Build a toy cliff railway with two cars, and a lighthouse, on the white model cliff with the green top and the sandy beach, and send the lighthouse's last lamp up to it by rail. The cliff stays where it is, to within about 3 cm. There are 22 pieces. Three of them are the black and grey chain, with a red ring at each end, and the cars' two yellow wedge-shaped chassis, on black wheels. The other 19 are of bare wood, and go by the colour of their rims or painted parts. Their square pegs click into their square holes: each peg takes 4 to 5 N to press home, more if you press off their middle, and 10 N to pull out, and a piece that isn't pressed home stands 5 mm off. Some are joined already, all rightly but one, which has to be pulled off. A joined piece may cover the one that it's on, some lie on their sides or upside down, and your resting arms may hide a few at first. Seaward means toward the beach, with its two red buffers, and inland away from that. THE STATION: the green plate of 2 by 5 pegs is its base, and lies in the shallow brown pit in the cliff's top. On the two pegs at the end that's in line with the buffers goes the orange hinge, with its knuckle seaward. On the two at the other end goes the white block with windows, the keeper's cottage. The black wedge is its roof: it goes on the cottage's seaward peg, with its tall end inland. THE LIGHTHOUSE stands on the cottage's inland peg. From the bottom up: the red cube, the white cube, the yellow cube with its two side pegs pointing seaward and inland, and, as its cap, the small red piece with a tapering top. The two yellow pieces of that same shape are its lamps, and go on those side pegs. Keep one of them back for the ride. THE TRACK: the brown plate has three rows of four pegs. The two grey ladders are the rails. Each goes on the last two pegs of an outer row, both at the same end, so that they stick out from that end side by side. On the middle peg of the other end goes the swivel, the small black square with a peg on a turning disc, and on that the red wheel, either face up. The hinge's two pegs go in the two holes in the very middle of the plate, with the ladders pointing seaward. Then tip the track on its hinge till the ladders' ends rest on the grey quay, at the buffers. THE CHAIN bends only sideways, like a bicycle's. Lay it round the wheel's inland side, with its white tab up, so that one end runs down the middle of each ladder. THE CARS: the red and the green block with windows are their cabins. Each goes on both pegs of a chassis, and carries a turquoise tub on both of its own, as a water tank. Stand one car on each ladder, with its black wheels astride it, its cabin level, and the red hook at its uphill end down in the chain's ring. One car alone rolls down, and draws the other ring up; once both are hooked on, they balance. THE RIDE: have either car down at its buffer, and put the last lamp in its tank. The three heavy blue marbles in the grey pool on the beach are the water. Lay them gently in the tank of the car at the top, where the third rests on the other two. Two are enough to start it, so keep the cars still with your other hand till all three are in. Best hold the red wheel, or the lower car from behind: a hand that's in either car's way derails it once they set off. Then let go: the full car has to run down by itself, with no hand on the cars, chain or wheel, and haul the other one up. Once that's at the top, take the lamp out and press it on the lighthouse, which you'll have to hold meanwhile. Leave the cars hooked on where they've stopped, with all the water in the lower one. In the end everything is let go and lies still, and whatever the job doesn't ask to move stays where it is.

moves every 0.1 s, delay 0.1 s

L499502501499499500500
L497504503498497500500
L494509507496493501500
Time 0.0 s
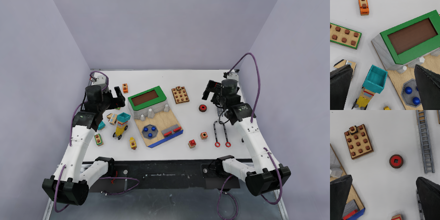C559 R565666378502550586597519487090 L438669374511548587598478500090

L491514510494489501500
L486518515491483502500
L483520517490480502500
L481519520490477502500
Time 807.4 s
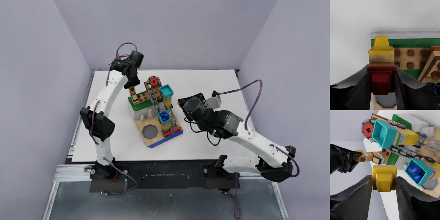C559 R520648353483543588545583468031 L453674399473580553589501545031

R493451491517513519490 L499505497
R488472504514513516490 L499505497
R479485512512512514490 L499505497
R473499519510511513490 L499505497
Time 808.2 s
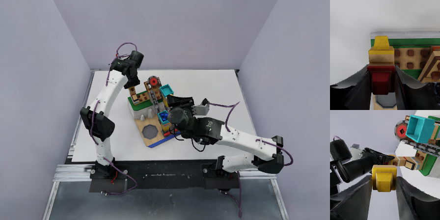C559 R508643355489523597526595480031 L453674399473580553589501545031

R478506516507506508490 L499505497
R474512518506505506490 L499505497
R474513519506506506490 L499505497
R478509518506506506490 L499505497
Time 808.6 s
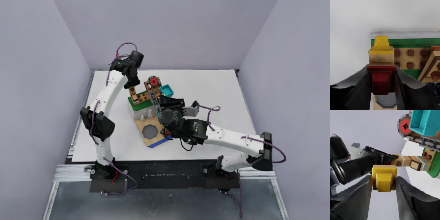C559 R499649359491518598519597484031 L453674399473580553589501545031

R476513519506506506490 L499505497
R475515520506506506490 L499505497
R478512519506506506490 L499505497
R475515520506506505490 L499505497
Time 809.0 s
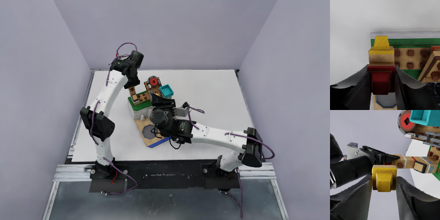C559 R490655365494514599515598487031 L453674399473580553589501545031

R474515520506506505490 L499505497
R477512519506506506490 L499505497
R475512520506506506490 L499505497
R473508521507507508490 L499505497
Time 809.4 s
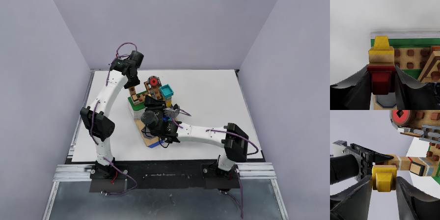C559 R482663369497512599514598489031 L453674399473580553589501545031

R475500519507506509490 L499505497
R474498519507506509490 L499505497
R477496518507506509490 L499505497
R479493517507506509490 L499505497
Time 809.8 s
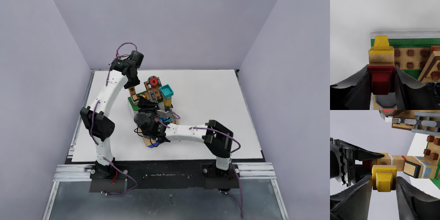C559 R473673375500508600512599492031 L453674399473580553589501545031

R485493514506505508490 L499505497
R488493511505504507490 L499505497
R490490510504504506490 L499505497
R490489509504503506490 L499505497
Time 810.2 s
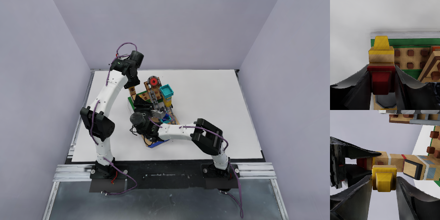C559 R467676379503505600508600495031 L453674399473580553589501545031

R491491508503503505490 L499505497
R493493507503503504490 L499505497
R493493507502503504490 L499505497
R493492507502503504490 L499505497
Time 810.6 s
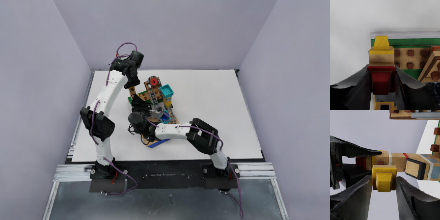C559 R465677380505503600506600497031 L453674399473580553589501545031

R493493507502502503490 L499505497
R494493506502502503490 L499505497
R496493505502502503490 L499505497
R498492504502502503490 L499505497
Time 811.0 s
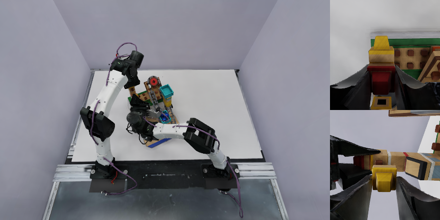C559 R463678382506502600505600497031 L453674399473580553589501545031

R499490503502502503490 L499505497
R499489503502501503490 L499505497
R499490503501501502490 L499505497
R499491503 L498505497
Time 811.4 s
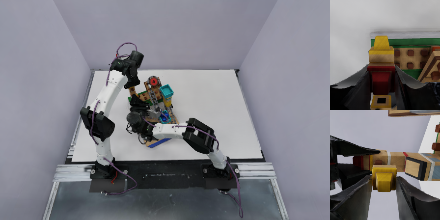C559 R463678382506502600504600498031 L453674399473580553589501545031

R499491502 L499505497
R499491502 L499505497
R498491502 L499505497
R498491502 L499505497
R498491502 L499505497
R498491502 L499505497
R498491502 L499505496
R499493502 L499505496
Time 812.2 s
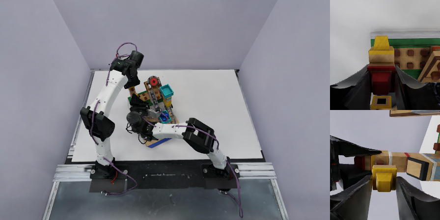C559 R462677382506501600503600498031 L453674399473580553589501545031

R500498501 L499505497
R501502501 L498505497
R501502501 L498505497
R501502501 L499505497
R500502501 L499505496
L499505497
L499505497
L498505497
L499505497
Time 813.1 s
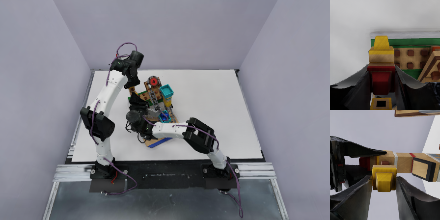C559 R462675383507501600502600499031 L453674399473580553589501545031

R499501501500501500490 L499505497
R498501503 L498505497
R497501506500503501490 L499505497
R497501508500503501490 L499505497
R497501508500504501490 L499505497
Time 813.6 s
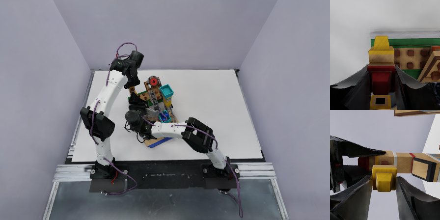C559 R461676384508501600502600499031 L453674399473580553589501545031

R499501507 L499505496
R499500507 L499505497
R499500507500500501490 L499505497
R500500507500499501490 L498505497
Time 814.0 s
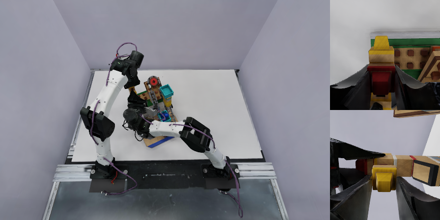C559 R461676386511501599502600499031 L453674399473580553589501545031

R499500505 L499505497
R498500503500497501490 L499505497
R496500501500497501490 L499505497
R496500500500497501490 L499505497
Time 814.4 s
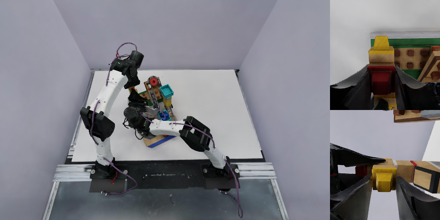C559 R462676388512501599502600499031 L453674399473580553589501545031

R496500500500497502490 L499505497
R496500500500497502490 L499505497
R496500500500497501490 L499505497
R496500499500497501490 L498505497
R496500499500497501490 L499505497
R496500499500497501490 L499505497
R496500499500497501490 L499505497
R496500499500497501490 L498505497
R496500499500497501490 L499505497
R496500499500497501490 L499505497
R497500499 L499505497
R498500499 L499505497
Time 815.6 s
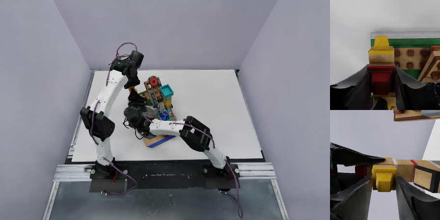C559 R461676388511501599502600499031 L453674399473580553589501545031

L499505497
L499505497
L499505497
L499505497
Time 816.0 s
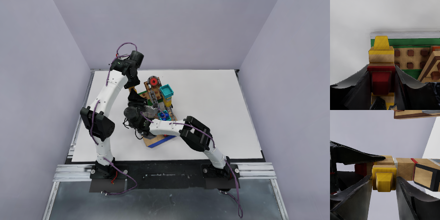C559 R461676388510501600502600499031 L453674399473580553589501545031

R500500500 L499505497
L499505497
R499500501 L499505497
R499500502500499500490 L499505497
R498500503500498500490 L499505497
R498500505 L499505497
R498500505500498500490 L499505497
R498500505500498500490 L498505497
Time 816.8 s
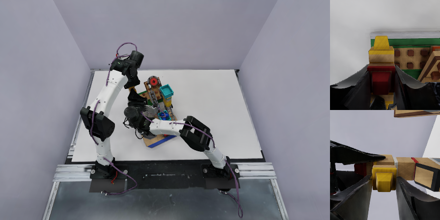C559 R460676389508501600502600499031 L453674399473580553589501545031

R498500503 L499505497
R498500503 L499505497
R498500503 L499505497
R498500503 L499505497
R498500503 L499505497
R498500503 L499505497
R499500503 L499505497
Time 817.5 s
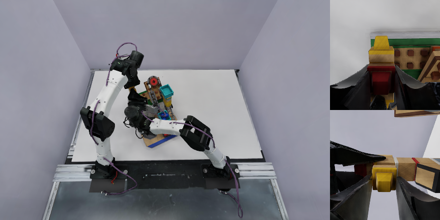C559 R460676389507501600501600499031 L453674399473580553589501545031

R499501502 L498505497
L499505497
L499505497
L498505497
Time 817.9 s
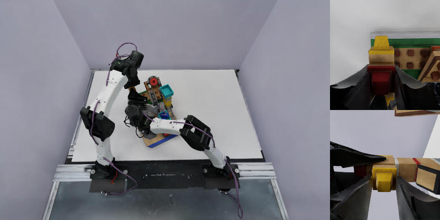C559 R460676390506501600501600499031 L453674399473580553589501545031

R500501502 L499506495497500501490
R500501504500500499490 L500507493496501500490
R499501507 L502508488494502500490
R499502509 L503510484492502500490
R499502509 L504510483492503500490
R499502510 L503510483491503499490
